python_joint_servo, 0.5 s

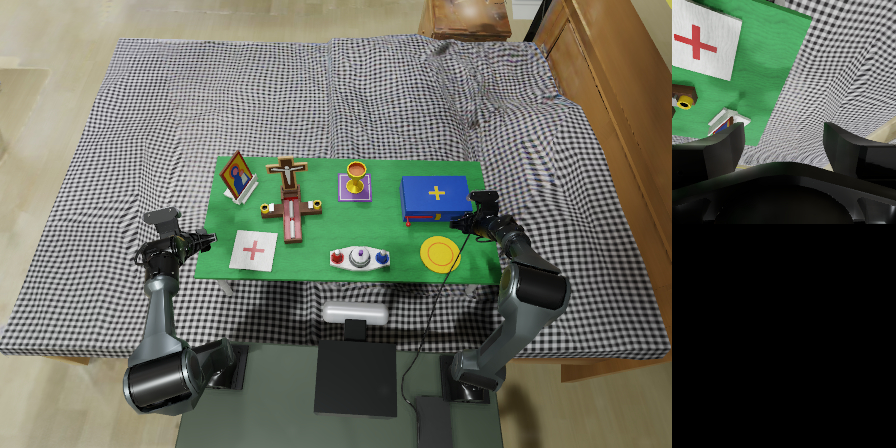R joints -13 105 -55 40 15 -52, 425 -355 362, 58 3 -82, -5 100 0, 34. L joints 21 68 -42 1 39 0, 263 397 460, 50 18 -85, -34 94 0, 71. Camera -138 21 1347, 47 1 -88, 5 -100 2
right.servo_j([-0.230, 1.839, -0.953, 0.696, 0.269, -0.904])
right.gripper.move(0.034)
left.servo_j([0.360, 1.182, -0.730, 0.024, 0.673, 0.004])
left.gripper.move(0.071)

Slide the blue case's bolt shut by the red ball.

right.servo_j([0.030, 1.707, -0.815, 0.881, 0.053, -0.879])
